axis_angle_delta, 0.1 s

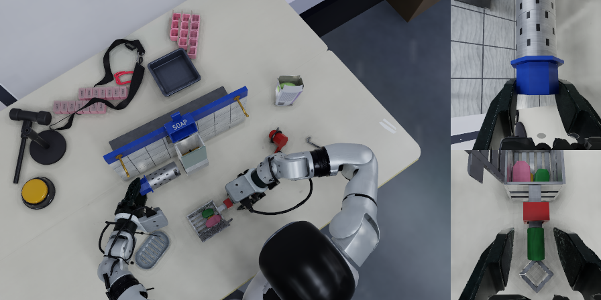R 229 -28 33, 4 63 -77, 100 -6 0, 41. L 388 145 78, 64 -69 -34, -41 6 -91, 37. Camera 80 115 1139, 23 -17 -96, -59 -81 0

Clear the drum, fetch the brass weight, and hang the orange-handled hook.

right position: -0.1 -0.2 0.1; rotation: -0.08 0.94 -0.34 0.2; gripper: 4.2
left position: 0.0 0.0 0.0; gripper: 0.0
